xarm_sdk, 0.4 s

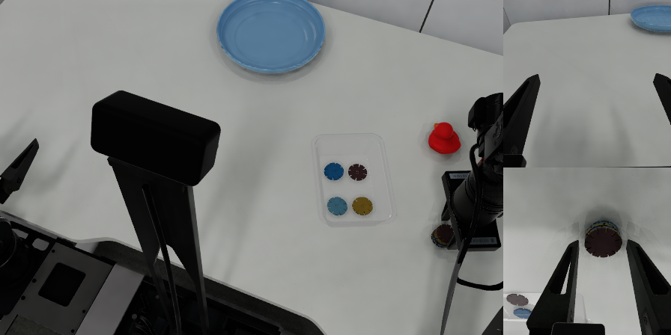R 259 -293 30, 1 1 -100, -92 -40 -1, 41. L 123 325 116, 100 -3 -3, -3 -100 -6, 97. Camera -92 -132 690, 45 18 -87, 37 -93 0
right.set_servo_cartesian([258.8, -293.0, 29.9, -179.5, 0.1, -66.7])
right.set_gripper_position(360)
left.set_servo_cartesian([123.0, 325.0, 115.8, -116.8, -86.1, -65.0])
left.set_gripper_position(850)

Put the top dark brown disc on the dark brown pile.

right.set_servo_cartesian([259.0, -293.0, 28.7, -179.9, 0.3, -66.7])
right.set_gripper_position(314)
